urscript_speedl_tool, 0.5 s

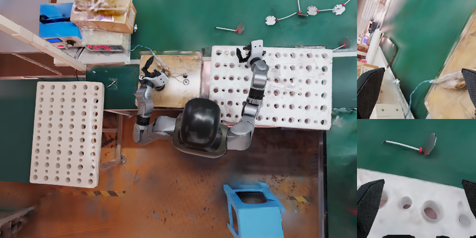R 209 979 399, -20 53 82, 98 11 17, 82. L -196 920 314, 27 36 89, 40 80 -45, 82. Camera 1076, -11 99 7, 99 11 0

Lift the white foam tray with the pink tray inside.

speedl(in_tool([0.019, -0.050, 0.073, -0.32, -0.27, 0.10]), a=5) # right
rq_move(0) # right
speedl(in_tool([0.022, 0.001, -0.006, 0.21, 0.11, 0.45]), a=5) # left
rq_move(0) # left
